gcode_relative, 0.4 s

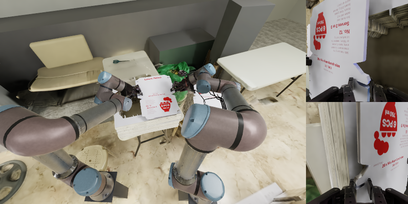R 611 -156 230, 15 63 -76, -16 77 61, 29. L 559 100 229, 25 -57 -78, -16 77 -62, 34. Camera -74 -39 958, 62 4 -79, 3 -100 -2

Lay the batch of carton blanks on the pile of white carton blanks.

T1 G91 G1 X2.7 Y-22.8 Z0.0 A-0.1 B0.2 C-1.1 S0.2
T2 G91 G1 X6.2 Y-23.1 Z0.6 A0.0 B0.0 C-0.8 S0.2
